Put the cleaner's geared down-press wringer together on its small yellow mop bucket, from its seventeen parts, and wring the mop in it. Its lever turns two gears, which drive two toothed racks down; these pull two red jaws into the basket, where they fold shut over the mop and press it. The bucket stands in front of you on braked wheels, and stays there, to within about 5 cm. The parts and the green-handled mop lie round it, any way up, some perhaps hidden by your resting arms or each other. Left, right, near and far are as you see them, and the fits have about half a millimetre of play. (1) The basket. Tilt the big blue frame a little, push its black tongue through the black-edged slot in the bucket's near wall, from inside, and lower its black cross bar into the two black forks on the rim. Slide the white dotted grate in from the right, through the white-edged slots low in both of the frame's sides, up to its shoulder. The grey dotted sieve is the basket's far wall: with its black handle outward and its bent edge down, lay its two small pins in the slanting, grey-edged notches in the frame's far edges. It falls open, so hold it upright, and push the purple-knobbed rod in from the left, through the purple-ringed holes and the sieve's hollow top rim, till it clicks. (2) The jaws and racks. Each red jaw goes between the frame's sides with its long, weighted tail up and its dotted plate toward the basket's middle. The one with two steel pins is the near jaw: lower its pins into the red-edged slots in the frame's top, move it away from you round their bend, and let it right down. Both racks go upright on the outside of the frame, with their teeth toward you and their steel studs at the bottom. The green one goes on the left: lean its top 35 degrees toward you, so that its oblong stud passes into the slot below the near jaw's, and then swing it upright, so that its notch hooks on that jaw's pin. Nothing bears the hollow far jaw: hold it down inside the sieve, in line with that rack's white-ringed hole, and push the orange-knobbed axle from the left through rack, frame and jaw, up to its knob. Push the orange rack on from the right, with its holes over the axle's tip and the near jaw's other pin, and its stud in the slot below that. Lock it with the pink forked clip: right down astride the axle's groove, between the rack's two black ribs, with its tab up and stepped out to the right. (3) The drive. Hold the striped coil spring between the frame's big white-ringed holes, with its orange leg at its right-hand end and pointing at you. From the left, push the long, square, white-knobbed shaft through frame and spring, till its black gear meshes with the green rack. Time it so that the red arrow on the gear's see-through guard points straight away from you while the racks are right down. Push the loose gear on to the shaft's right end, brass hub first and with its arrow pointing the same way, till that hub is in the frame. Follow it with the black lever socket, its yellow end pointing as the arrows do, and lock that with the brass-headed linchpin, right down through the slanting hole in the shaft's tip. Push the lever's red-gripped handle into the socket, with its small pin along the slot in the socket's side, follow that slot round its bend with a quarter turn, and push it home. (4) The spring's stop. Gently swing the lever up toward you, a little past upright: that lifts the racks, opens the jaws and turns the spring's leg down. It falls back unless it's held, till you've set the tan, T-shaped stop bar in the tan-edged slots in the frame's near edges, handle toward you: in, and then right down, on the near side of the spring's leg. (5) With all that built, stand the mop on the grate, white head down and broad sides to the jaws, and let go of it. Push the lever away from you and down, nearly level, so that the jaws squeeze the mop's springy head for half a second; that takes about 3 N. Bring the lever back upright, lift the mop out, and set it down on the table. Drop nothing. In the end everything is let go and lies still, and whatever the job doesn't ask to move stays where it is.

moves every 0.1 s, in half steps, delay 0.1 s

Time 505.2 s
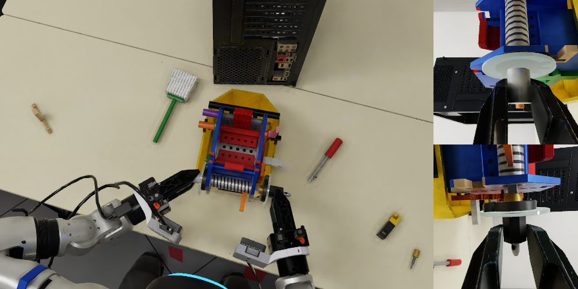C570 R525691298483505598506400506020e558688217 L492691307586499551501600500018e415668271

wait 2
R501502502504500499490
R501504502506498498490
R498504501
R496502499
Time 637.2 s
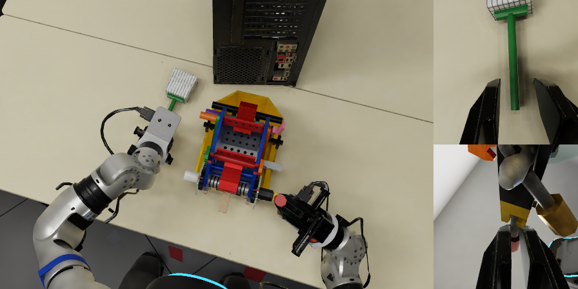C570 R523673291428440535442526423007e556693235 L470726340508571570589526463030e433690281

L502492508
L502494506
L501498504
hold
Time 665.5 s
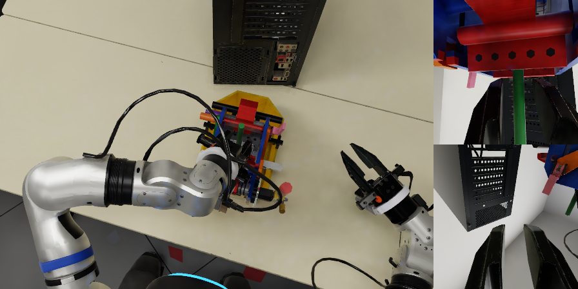C570 R553677313437489577423512438017e563676238 L509678319537563569412500547026e447643289

hold
hold
L500498500500500500474
L500500500498500501474
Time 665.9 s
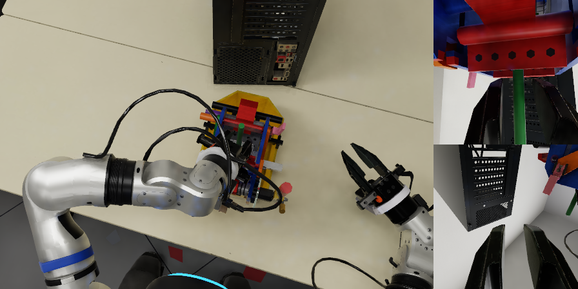C570 R553677313437489577423512438017e563676238 L509678319537563569412500547019e447643289

L500500500498500501489
L499500498498500501492
L501500496500500500492
L501498498500500500492
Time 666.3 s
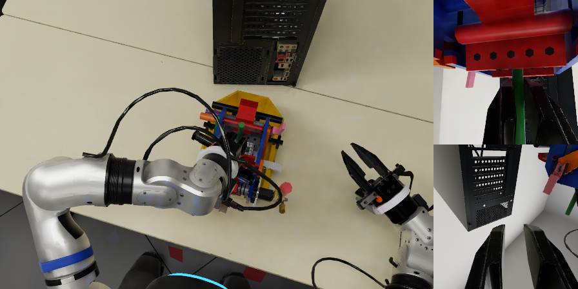C570 R553677313437489577423512438017e563676238 L509678319537563569412500547009e447643289

hold
hold
hold
hold
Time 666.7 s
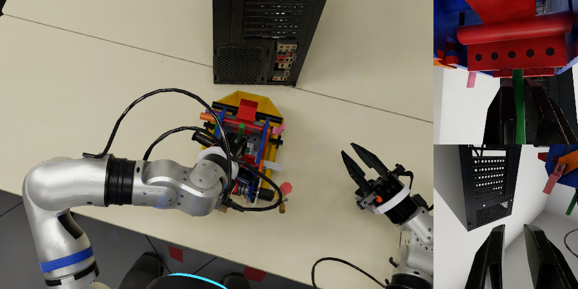C570 R553677313437489577423512438017e563676238 L509678319537563569412500547009e447643289

L500494500
L500490500500502500492
L498488499498504501492
L498488501498504501492
L498470501
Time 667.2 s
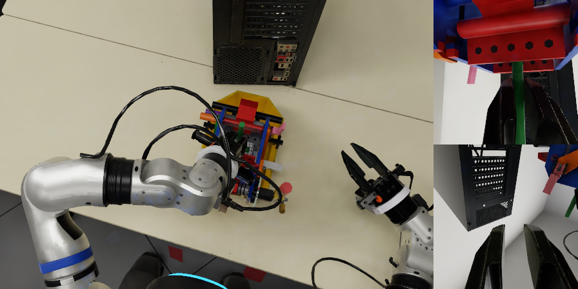C570 R553677313437489577423512438017e563676238 L509676319537563568412500548009e447642288

L500450500
L498438499
L496440499
L496442501
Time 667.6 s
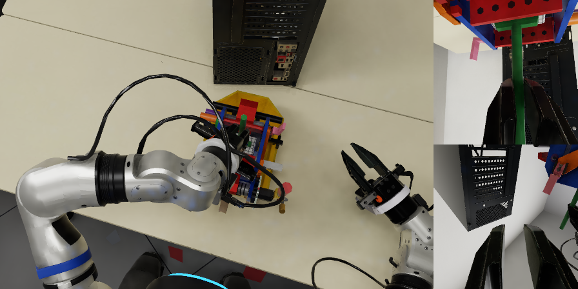C570 R553677313437489577423512438017e563676238 L509667319538563568413500549009e447638286

L496442501
L498442501
L498442499
L498442501
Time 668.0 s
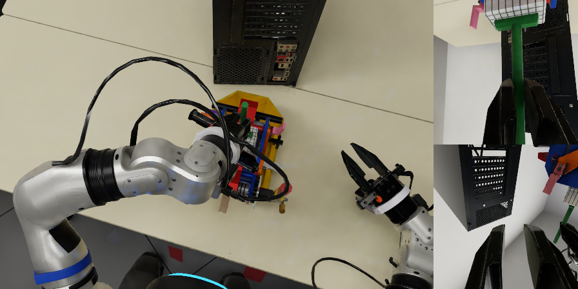C570 R553677313437489577423512438017e563676238 L509656319538562568413500549009e448634283

L496442501
L482452524497500490492
L468462547501498481492
L457468562504496476492
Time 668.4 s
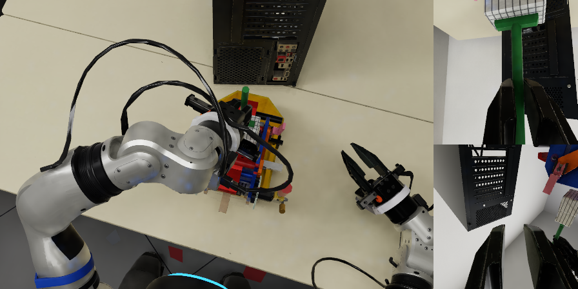C570 R553677313437489577423512438017e563676238 L508646320541562567413504549009e450631281

L455468569506492476492
L457470568506492476492
L451490568505484482492
L444510568504476491492
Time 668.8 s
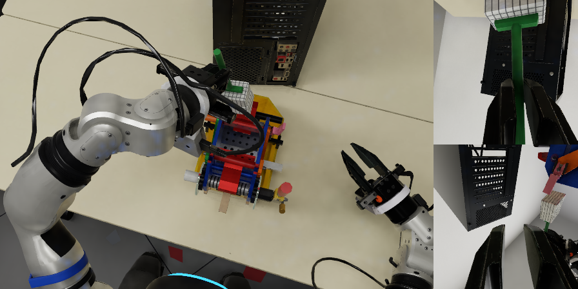C570 R553677313437489577423512438017e563676238 L501640331547553571413516546009e445633282

L449520562502474493492
L453540549500472500492
L453558538500472506492
L458566529499474511492
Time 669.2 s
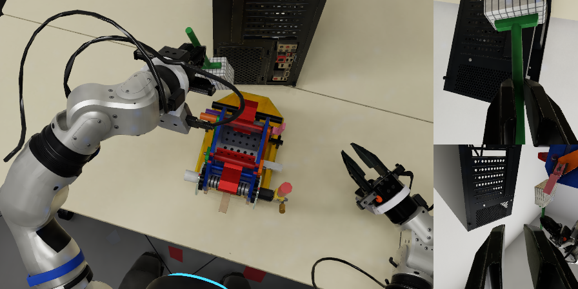C570 R553677313437489577423512438017e563676238 L492645341537552577407519532009e442637284

L464570519499478511492e479534512
L466572512498482509492e478536510
L469570507498484509492
L484538502502490506492
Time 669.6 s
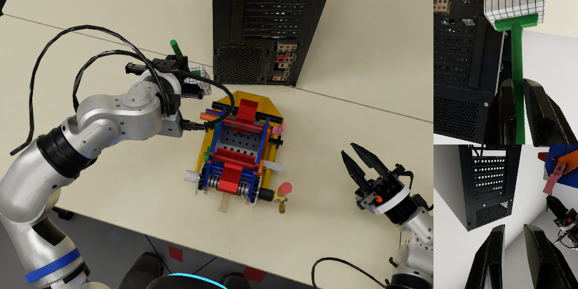C570 R553677313437489577423512438017e563676238 L485659344523557579403514518009e437643285

L484544501500492506492
L477560500498492509492
L471576500496490509492
L483550499500494506492
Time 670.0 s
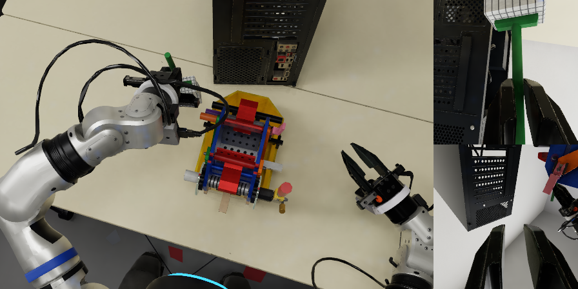C570 R553677313437489577423512438017e563676238 L481669344516559579401510512009e435646286

L483548499502494506492
L479558498500492508492
L474574497496492509492
L483546499500494506492
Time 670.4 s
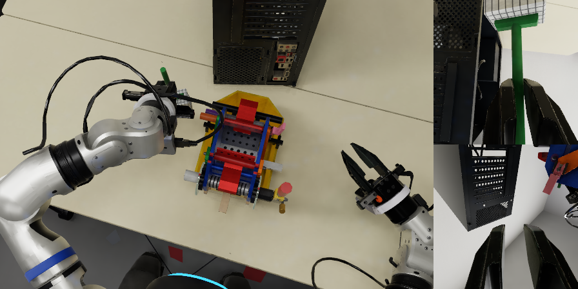C570 R553677313437489577423512438017e563676238 L477680344510562578400507507009e433650286

L483548499500494506492
L480552497500494506492
L480560497500494506492
L485546498502496506492
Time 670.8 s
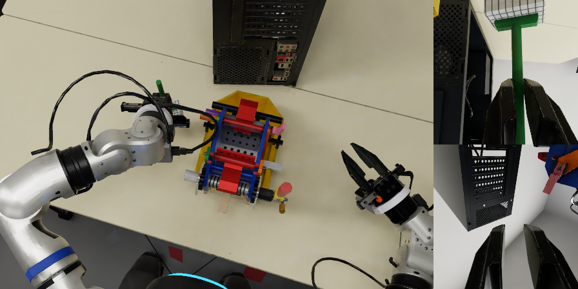C570 R553677313437489577423512438017e563676238 L474691343504564577400503503009e432654287

L492538500
L498530499
L502526499
L502520499501502502492
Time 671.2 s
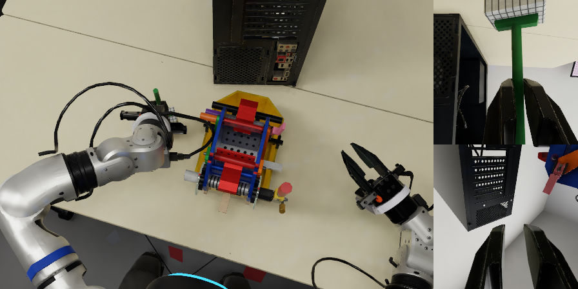C570 R553677313437489577423512438017e563676238 L472698343501564577400501500009e431657287

L504518499
L500516500e499518502
L498516501e496520501
L502512501
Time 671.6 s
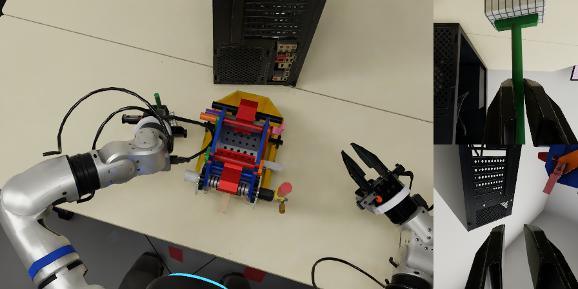C570 R553677313437489577423512438017e563676238 L471702342500565576400500500009e431659288

L505502503
hold
hold
hold
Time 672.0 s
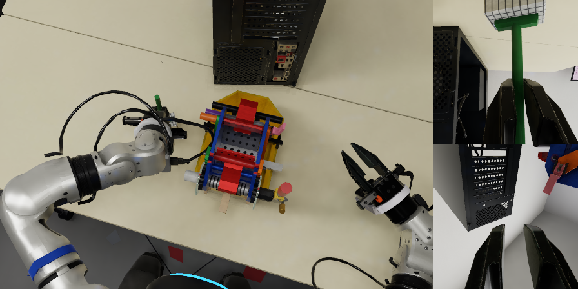C570 R553677313437489577423512438017e563676238 L471703343501565576400500501009e431661288

hold
hold
hold
hold
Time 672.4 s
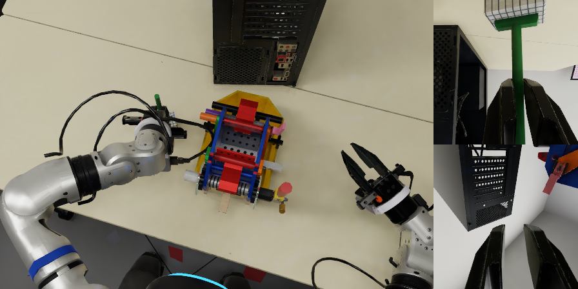C570 R553677313437489577423512438017e563676238 L471703343501564577400500501009e431661288

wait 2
L488504501
L476506505502500501492
L476506505
L478506504
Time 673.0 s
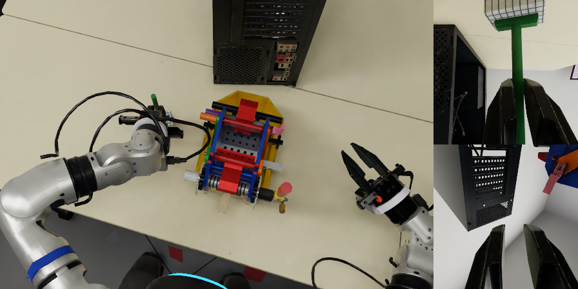C570 R553677313437489577423512438017e563676238 L469703343501563577400500501009e430661287

L482508503502500499492
L480508504
L483506505
L485504504
